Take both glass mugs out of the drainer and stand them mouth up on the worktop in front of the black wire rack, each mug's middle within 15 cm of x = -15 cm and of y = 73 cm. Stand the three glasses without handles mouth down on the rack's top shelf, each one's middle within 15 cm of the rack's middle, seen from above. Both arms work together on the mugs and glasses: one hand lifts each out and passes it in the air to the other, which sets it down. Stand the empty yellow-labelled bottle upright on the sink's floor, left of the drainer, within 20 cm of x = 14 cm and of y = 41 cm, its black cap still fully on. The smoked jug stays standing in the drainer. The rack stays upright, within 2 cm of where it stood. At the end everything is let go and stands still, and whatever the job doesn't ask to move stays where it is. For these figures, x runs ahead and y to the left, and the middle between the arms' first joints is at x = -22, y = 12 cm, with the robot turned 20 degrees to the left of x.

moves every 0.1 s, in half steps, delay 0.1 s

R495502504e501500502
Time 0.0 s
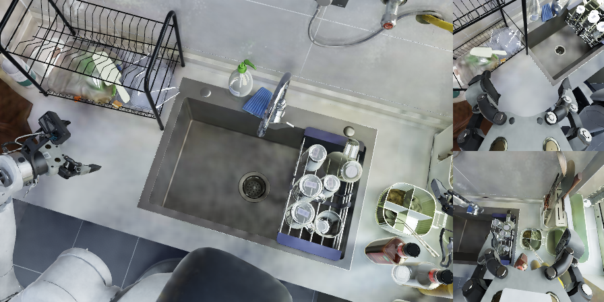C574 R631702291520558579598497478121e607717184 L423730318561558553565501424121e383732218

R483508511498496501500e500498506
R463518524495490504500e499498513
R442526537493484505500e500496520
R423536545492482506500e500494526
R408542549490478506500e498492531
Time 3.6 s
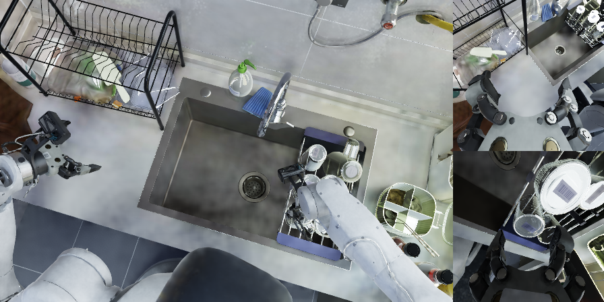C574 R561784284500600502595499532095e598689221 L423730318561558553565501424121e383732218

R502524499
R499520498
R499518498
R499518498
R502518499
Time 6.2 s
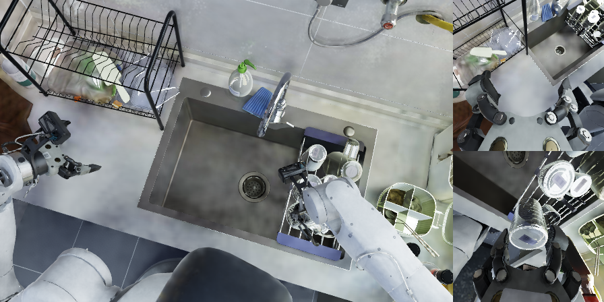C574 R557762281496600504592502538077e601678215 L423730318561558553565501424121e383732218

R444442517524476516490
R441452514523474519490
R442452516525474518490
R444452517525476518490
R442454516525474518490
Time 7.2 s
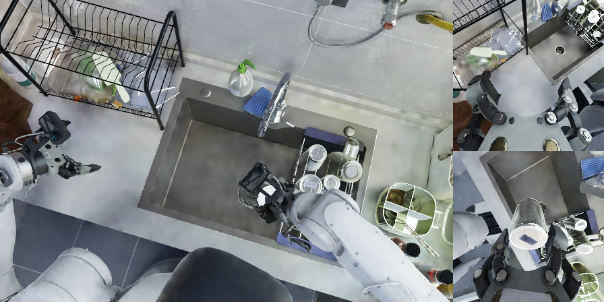C574 R525738289456584532562502578077e604676209 L423730318561558553565501424121e383732218

R441454514525474518490
R441454514525474518490
R441454514523474519490
R438456513523474519490
R439454515523474519490
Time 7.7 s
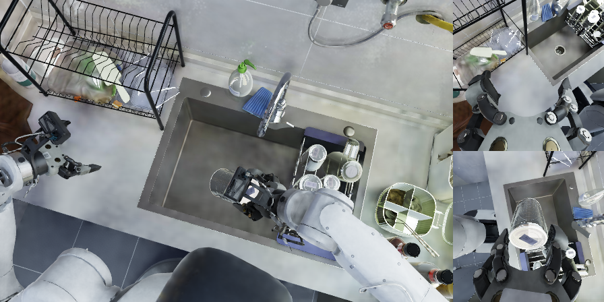C574 R510728292436568535542493590077e604679211 L423730318561558553565501424121e383732218

R446458512520478516490
R453464513516482513490
R473478507510490509490
R489488505504496505490
R499492503
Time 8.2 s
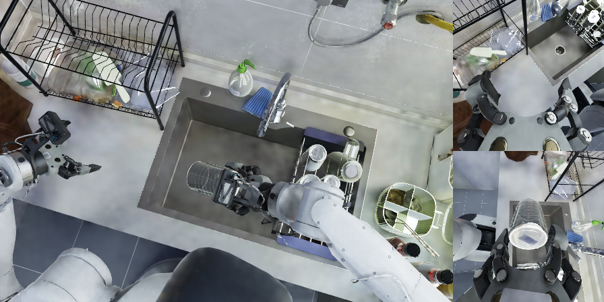C574 R501723293426559533531487594077e602682214 L423730318561558553565501424121e383732218

R500490504
R499490503
R499490503
R498494501
R498496501
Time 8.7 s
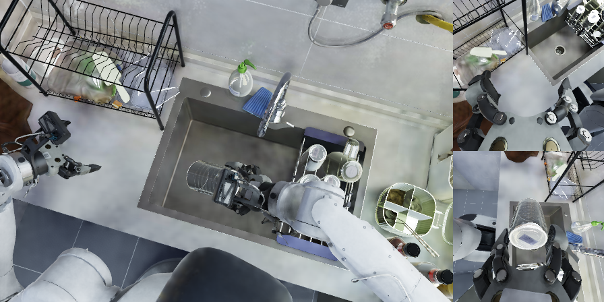C574 R501722294426558533531486594077e602682214 L423730318561558553565501424121e383732218

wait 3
L508502499498500494500e502502499
L533506495489502479500e504506500
L564510488476504458500e511512500
L590510482464504439500e515518500
L606506479451504425500e522522500
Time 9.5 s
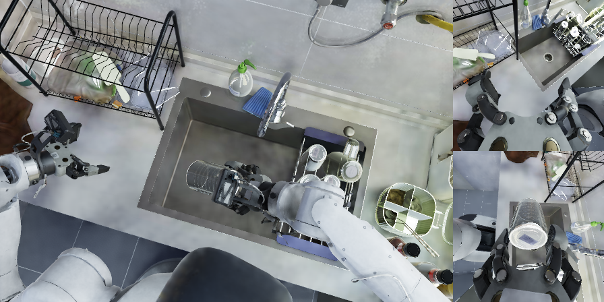C574 R501721294426558533531486594077e602682214 L435730315577547544560472425121e385734218

L612502477439504417500e526526500
L613500479430504415500e529528501
L609500480421506414500e532528499
L603504483412510420500e533528501
L595512484408514426500e534526503
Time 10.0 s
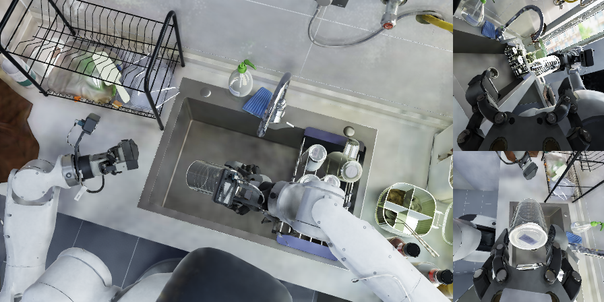C574 R501721294426558533531486594077e602682214 L459728311596505526515409462121e390739218

L591518484410516436500e533524501
L587526481414520445500e532522499
L581524477424522454500e529520501
L570524475438522465500e524516501
L555518477453518476500e518512501
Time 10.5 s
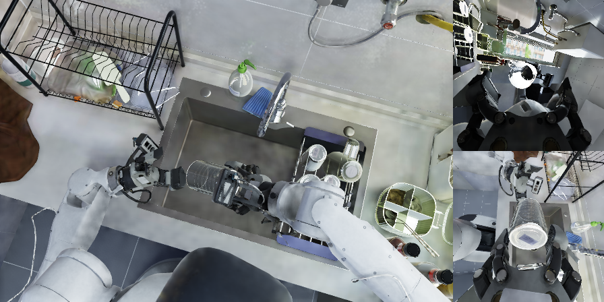C574 R501721294426558533531486594077e602682214 L480732307594473520467413537121e398745218

L535510485472510486500e511506500
L515504494491504493500e504504500
hold
hold
hold
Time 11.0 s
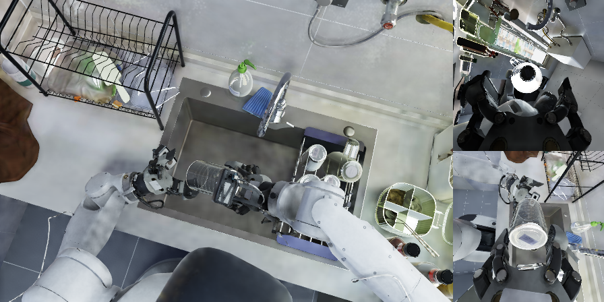C574 R501721294426558533531486594077e602682214 L486734304593468519463424553121e400746218

hold
L511492495500500500492
L520484491500500500492
L529476486500502500494
L532476482
L526480485
L520484490
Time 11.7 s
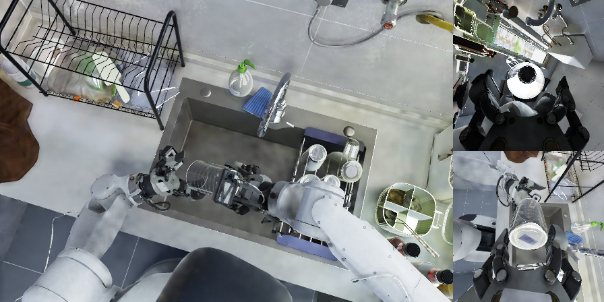C574 R501721294426558533531486594077e602682214 L492729302593467519463424553113e401746217

L510494494498500501460
L505498496500500500460
L501502497500500500460
R501504497 L500498500500500500460
R501504497 L500498500500500500460
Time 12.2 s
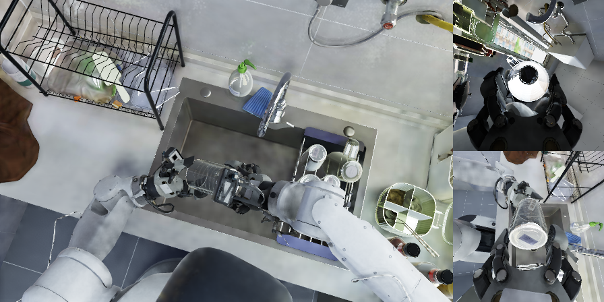C574 R501721294425557534531486594077e602682214 L494729301593468519463424553083e402747217

R501504497 L500498500500500500460
R501504497
R501504497
R501504497
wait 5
R499504498499500498514
R499502498499500498514
R500502500499500498513
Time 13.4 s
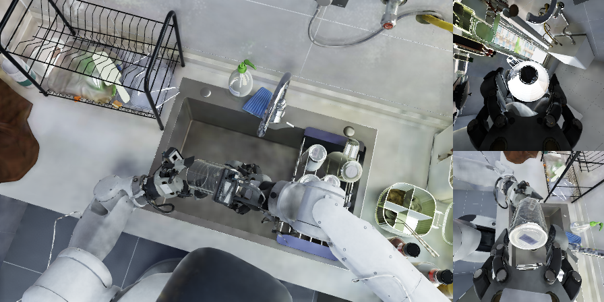C574 R501722293426559533530486594087e602682214 L494728301593468519463424553083e402747217

R500498504
R502498504
R502498504
R502498504
R519484494
R537470485
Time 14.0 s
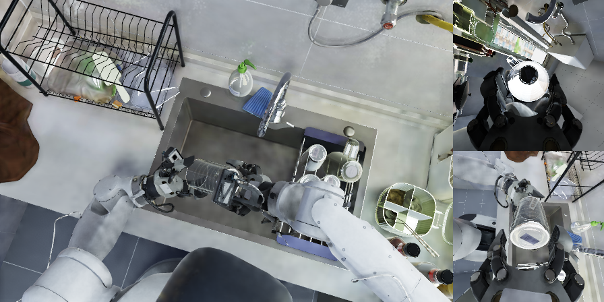C574 R501721293426559532531487594090e603681212 L493728301593468519463424553083e402747217

R558454478
R570444475
R547462487
R519484499
hold
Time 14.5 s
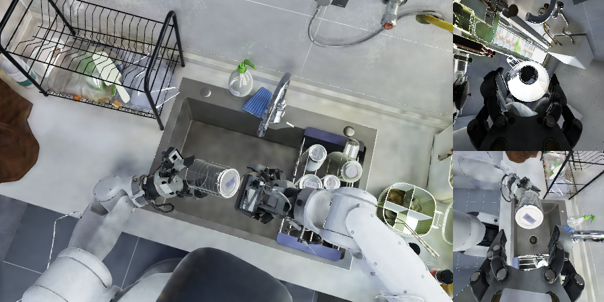C574 R512712289426558533531486594090e607678204 L494728301593468519463424553083e402746217

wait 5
L493506503504498505490e496498500
L475518513517492515490e486492502
L450532525531486528490e469484504
L425546534546482543490e455474506
L403554538559484558490e445466508
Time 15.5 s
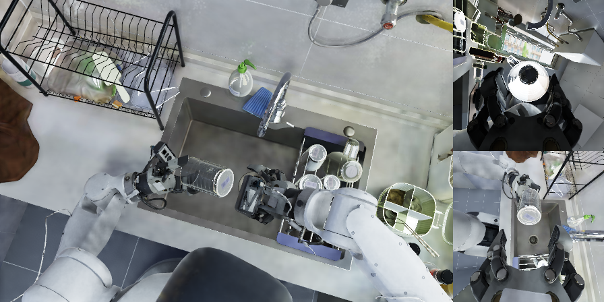C574 R512712289426558533531486594090e607678204 L485734305596481521475409532083e396743218

L384558540568488569490e437458511
L368558542576494577490e434450514
L354554544578502587490e434444519
L338546548574510593490e438440522
L329530552568516595490e444440526
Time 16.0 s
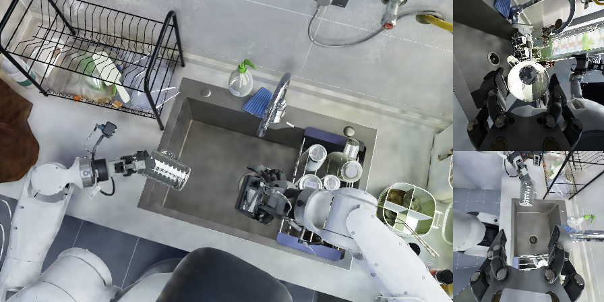C574 R512712289426558533531486594090e607678204 L453750314590534525542416465083e382732221

L326514556559518594490e448440526
L330492556550516589490e456442525
L342476553543516582490e464448524
L365466546533512569490e472456521
L400464535523508551490e481466517
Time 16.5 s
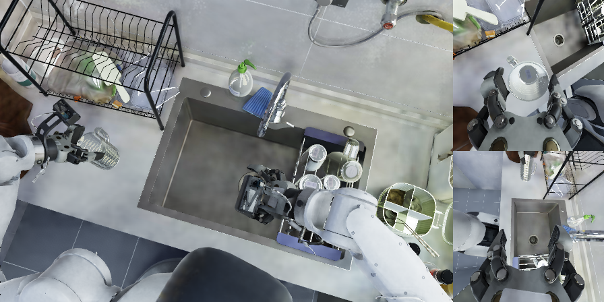C574 R512712289426558533531486594090e607678204 L415751325554576536572481433083e372720227

L440474523512504530490e488478512
L476488510505502511490e494490507
L493496505
L497498503
L497498503
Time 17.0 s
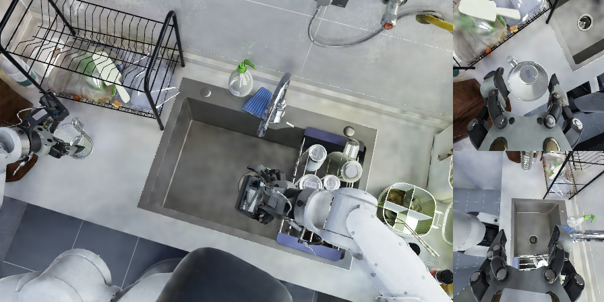C574 R512712289426558533531486594090e607678204 L404748329541581541571500430083e370717229

L499498503
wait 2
L482520510502498499490e504508498
L453574522503496501490e514528498
L440626517e523544499
L460618502495500498490e523540499
L488558496496500495490e512520502
L501510502
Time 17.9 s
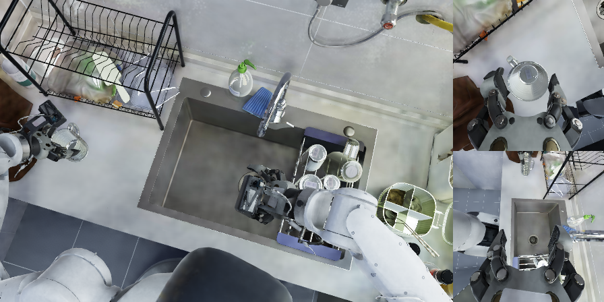C574 R512712289426558533531486594090e607678204 L394768332540582541572500430083e373722229

hold
hold
hold
L502502499
L502506499
L502508499
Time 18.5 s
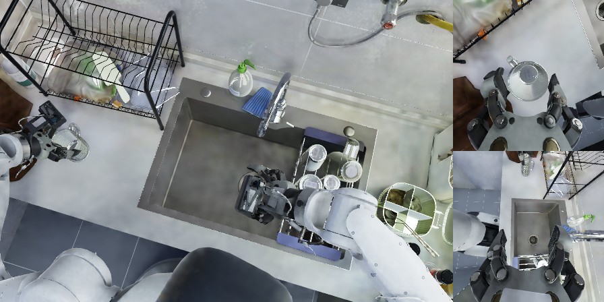C574 R512712289426558533531486594090e607678204 L394768332540581542572500430083e373722229

L502508499e488480498
L500508500e487476499
L497512497
L499514498
L502510499
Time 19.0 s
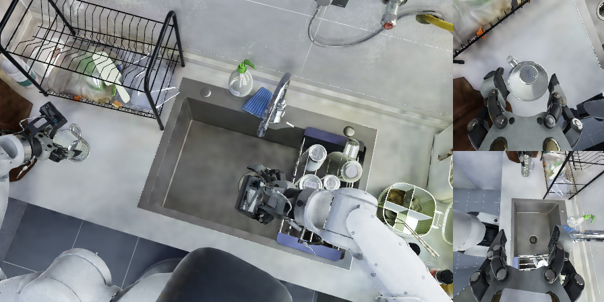C574 R512712289426558533531486594090e607678204 L394770332541581542572500430083e372720228

L502508499e489482500
L499512498e487476499
L496516495
L500500500500500500490
L500500500
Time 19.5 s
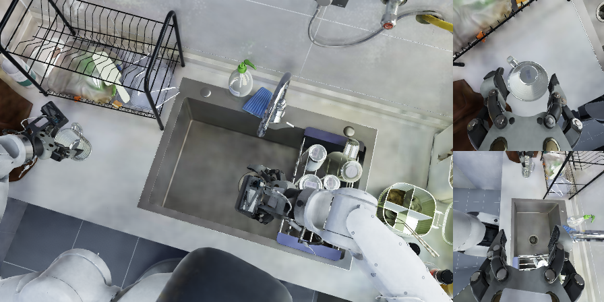C574 R512712289426558533531486594090e607678204 L395770333542580543572500430083e371718228

hold
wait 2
L500502500500500500520
L500502500500500500520
L499502498500500500517
hold
